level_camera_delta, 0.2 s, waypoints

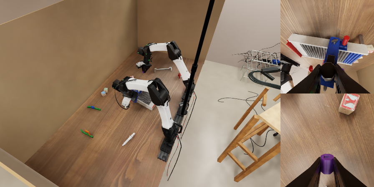R 35 968 1237, -18 97 -15, -59 2 81, 21. L -51 904 839, 27 85 46, -88 1 48, 22. Camera 1046, 0 72 70, 100 0 0

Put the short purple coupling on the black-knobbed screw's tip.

R477446477507495507479 L506509497501501511478
